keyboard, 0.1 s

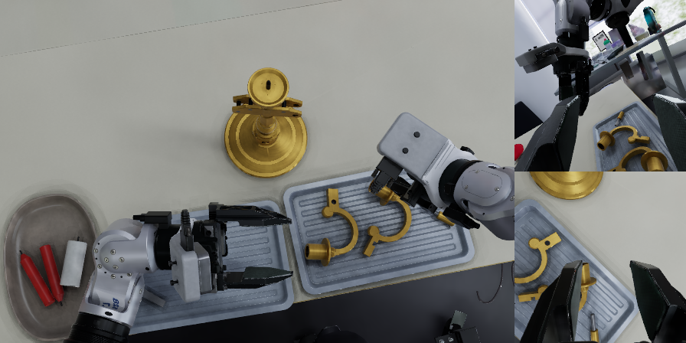R 161 706 177, -39 82 41, 57 -13 81, 36. L 25 665 74, 99 -13 -2, 4 46 -89, 54. Camera 822, 0 97 23, 100 0 0

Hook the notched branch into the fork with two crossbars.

R> a1 f6 s2 k2 q1 l2 x1
